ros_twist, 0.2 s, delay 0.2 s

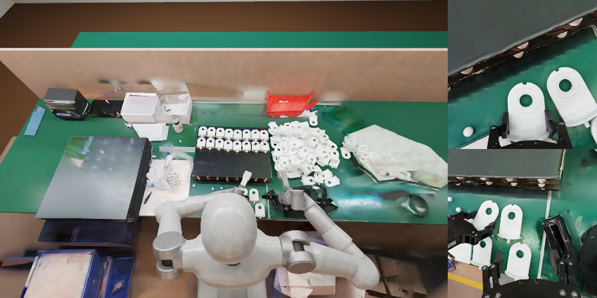R 320 -227 119, 37 32 -87, 11 -95 -30, 71. L 365 -75 21, 34 -16 -93, -41 -91 1, 54. Camera -81 14 1349, 51 1 -86, -3 -100 -2

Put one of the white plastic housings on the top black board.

right_twist: {linear: {x: -0.068, y: 0.064, z: -0.122}, angular: {x: -0.58, y: 0.14, z: -0.35}}
right_gripper: {position: 0.071}
left_twist: {linear: {x: 0.015, y: 0.032, z: 0.169}, angular: {x: -0.08, y: 0.01, z: 0.05}}
left_gripper: {position: 0.042}
